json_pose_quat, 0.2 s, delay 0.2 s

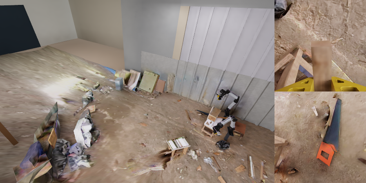R 275 -314 305, 46 -1 -89, -2 -100 0, 94. L 280 452 17, 3 2 -100, 88 48 3, 15. Camera 1019 2453 2089, 32 -75 -58, -92 -39 0
{"right": {"position": [0.275, -0.314, 0.305], "rotation": [0.003, 0.971, -0.008, 0.237], "gripper": 0.094}, "left": {"position": [0.280, 0.452, 0.017], "rotation": [0.007, 0.510, 0.860, 0.014], "gripper": 0.015}}

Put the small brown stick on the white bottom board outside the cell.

{"right": {"position": [0.274, -0.314, 0.305]}, "left": {"position": [0.300, 0.386, 0.083], "rotation": [0.002, 0.662, 0.750, 0.004], "gripper": 0.000}}
